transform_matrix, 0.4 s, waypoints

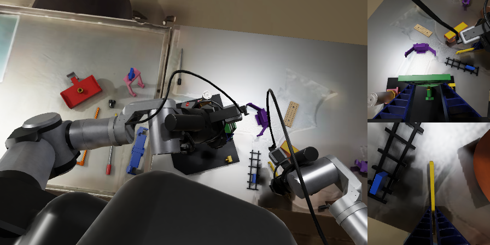R 286 -301 15, 2 2 -100, 74 -67 1, 8. L 365 -63 174, 40 -58 -71, -83 -56 -1, 44. Camera 140 -1 973, 23 9 -97, 35 -94 0
right matrix: 0.672 0.740 0.024 0.286 0.740 -0.672 0.018 -0.301 0.029 0.005 -1.000 0.015; gripper: 0.008
left matrix: 0.394 -0.827 0.401 0.365 -0.586 -0.562 -0.583 -0.063 0.708 -0.005 -0.706 0.174; gripper: 0.044

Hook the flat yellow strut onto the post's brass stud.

right matrix: 0.671 0.741 0.015 0.286 0.741 -0.671 0.008 -0.301 0.016 0.006 -1.000 0.021; gripper: 0.000
left matrix: 0.394 -0.827 0.401 0.365 -0.585 -0.562 -0.585 -0.062 0.709 -0.004 -0.705 0.174; gripper: 0.000
